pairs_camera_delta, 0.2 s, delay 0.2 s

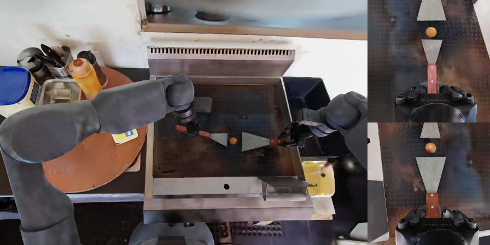R 367 74 866, -25 35 91, 13 -91 38, 26. L 59 39 884, 28 41 87, -12 91 -39, 22. Camera 965, 5 -39 -92

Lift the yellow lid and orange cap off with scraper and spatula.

R: position x=-16 y=+4 z=+10 rotation rx=-0.1 ry=+0.2 rz=+0.4 grip=-26 | L: position x=+9 y=+0 z=-2 rotation rx=+0.4 ry=-3.5 rz=+1.4 grip=-22
